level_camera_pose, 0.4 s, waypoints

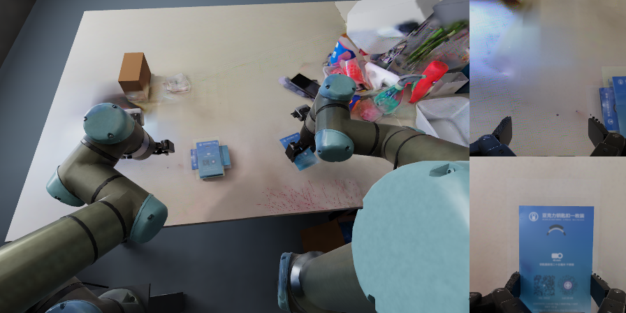R 244 700 391, 0 100 0, 91 0 42, 79. L -241 639 353, -5 94 33, 99 0 16, 87. Camera 760, 2 88 48, 100 -2 0
R561675348500600500591500542079 L440660338495594533599500516087

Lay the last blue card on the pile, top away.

R524675344500600500595500530078 L409660338500600503599500516088
